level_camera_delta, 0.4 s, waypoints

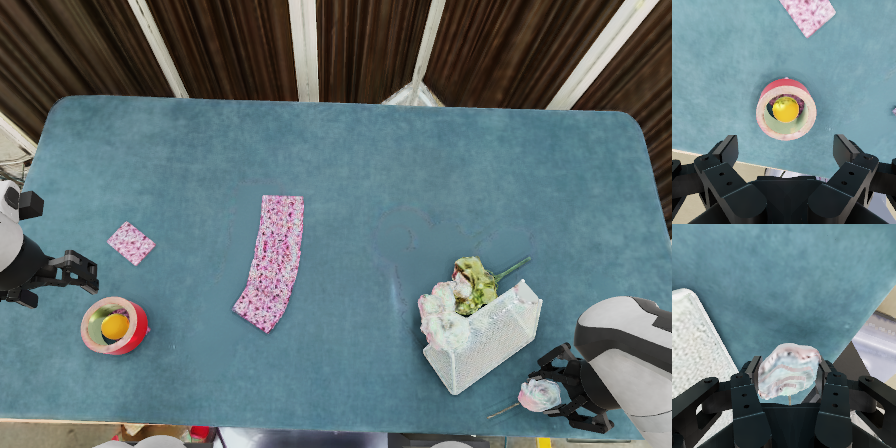R 368 792 -9, -35 93 -14, 36 -1 -93, 45. L -410 665 134, 7 99 -16, 97 -3 23, 85. Camera 846, 1 94 35, 100 -1 0

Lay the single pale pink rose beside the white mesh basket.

R500513500500500500460 L500500500500500500500
